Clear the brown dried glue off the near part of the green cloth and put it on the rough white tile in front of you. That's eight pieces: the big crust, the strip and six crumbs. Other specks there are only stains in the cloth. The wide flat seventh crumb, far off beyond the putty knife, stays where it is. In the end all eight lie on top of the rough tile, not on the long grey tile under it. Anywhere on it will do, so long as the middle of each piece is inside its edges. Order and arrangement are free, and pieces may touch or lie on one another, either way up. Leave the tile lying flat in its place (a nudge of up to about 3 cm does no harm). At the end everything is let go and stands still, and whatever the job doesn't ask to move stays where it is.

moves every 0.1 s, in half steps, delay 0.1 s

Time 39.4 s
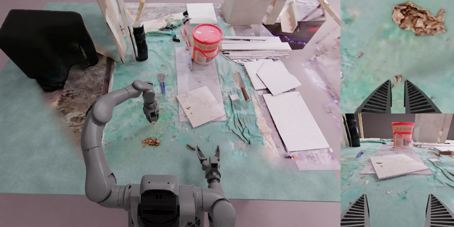C559 R556783360502537593600497499119e533731199 L467790408500600499404500473026e429663349

L500518497
L498526497500494500500
L496526495
L496522498
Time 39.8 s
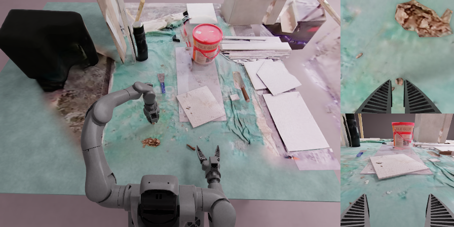C559 R556783360502537593600497499119e533731199 L468793408501600499405501470025e429664349

L496516501
L494514502
L494510505
L492510503
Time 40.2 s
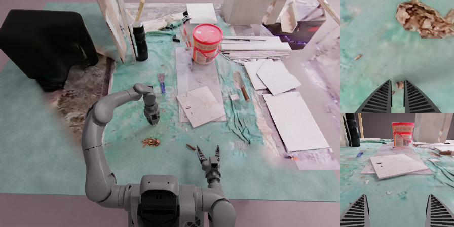C559 R556783360502537593600497499119e533731199 L468795407502600499405501470025e429665350

L492508503
L494508502
L494506502501500502495
L494506502501500502495
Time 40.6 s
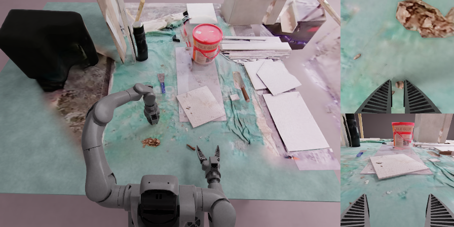C559 R556783360502537593600497499119e533731199 L468796408502600499405501469024e429666350

L494506502501500502495
L492506503
L496506501501500502495
L497504500501500502495
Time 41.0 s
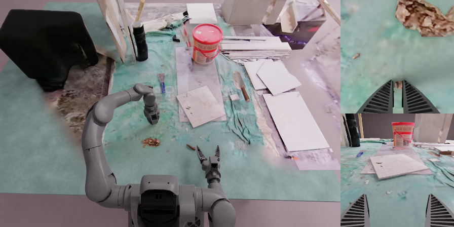C559 R556783360502537593600497499119e533731199 L468797408501600500405501470017e429666350

L497496500500500500495
L496488501500500500495
L501462502500500500495
L507440502500500500495
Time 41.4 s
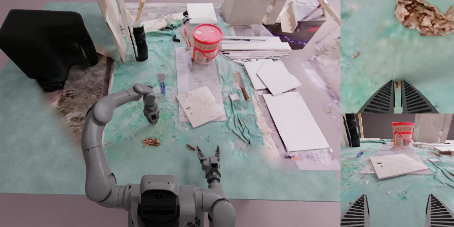C559 R556783360502537593600497499119e533731199 L467795408501600500405501469014e429665349

L510458503500500500508
L504482502
L503494498
L503496498
